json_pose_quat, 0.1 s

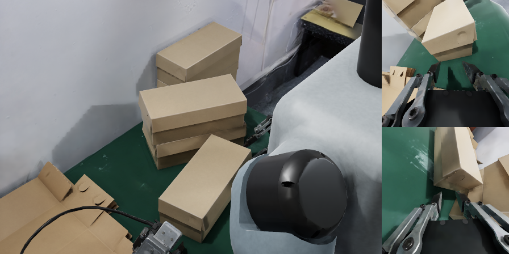R 314 -163 39, 40 72 -57, 70 16 69, 35. L 278 146 41, 37 -76 -53, -92 -20 -34, 54. Camera -171 561 888, 51 -55 -66, -73 -68 0
{"right": {"position": [0.314, -0.163, 0.039], "rotation": [0.016, -0.454, -0.760, -0.464], "gripper": 0.035}, "left": {"position": [0.278, 0.146, 0.041], "rotation": [0.168, 0.631, -0.608, 0.452], "gripper": 0.054}}

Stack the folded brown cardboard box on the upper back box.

{"right": {"position": [0.317, -0.160, 0.035]}, "left": {"position": [0.279, 0.140, 0.036], "rotation": [0.168, 0.629, -0.607, 0.455]}}
